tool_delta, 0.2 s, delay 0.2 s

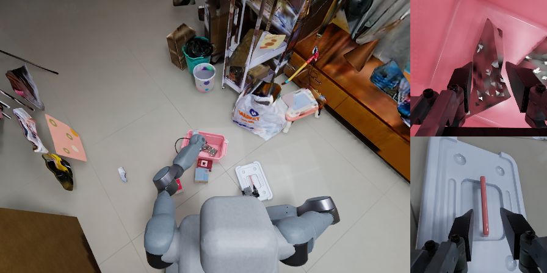R 290 1400 281, 19 66 73, 83 -50 24, 29. L -77 1452 575, -5 97 24, 98 0 21, 35. Camera 1492, -1 91 42, 100 1 0

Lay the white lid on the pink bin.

R491500501500499500499 L506501500500502500512
